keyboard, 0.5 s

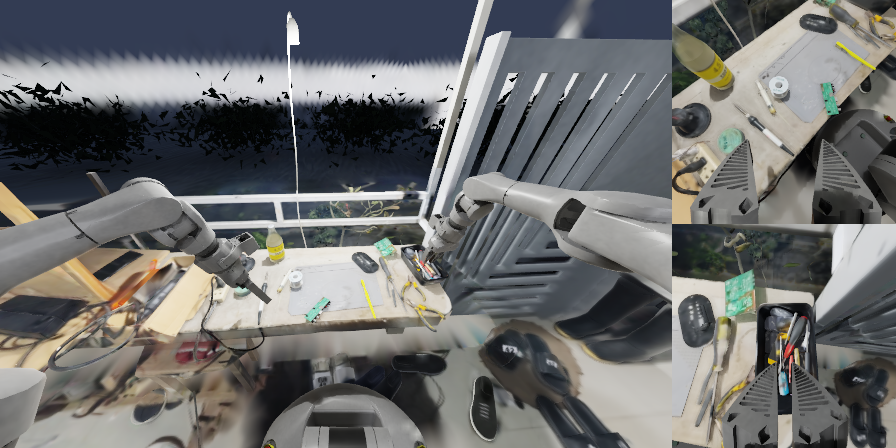R 402 580 605, -5 96 26, 98 0 19, 22. L -267 530 415, 20 95 24, 76 0 -65, 119. Base. Camera 666, 0 54 84, 100 0 0

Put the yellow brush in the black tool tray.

R> a89 r32 s25 i4 j1 z6
